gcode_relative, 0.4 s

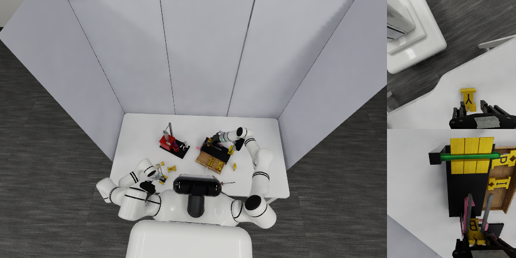R 490 -75 148, 23 50 -84, -90 43 0, 36. L 238 233 62, 12 -6 -99, 40 92 0, 36. Camera -151 -2 1458, 48 3 -88, 7 -100 0

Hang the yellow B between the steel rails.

T1 G91 G1 X0.8 Y2.1 Z-0.9 A0.0 B0.0 C0.0 S23.9
T2 G91 G1 X0.0 Y0.0 Z0.0 A0.0 B0.0 C0.0 S37.5
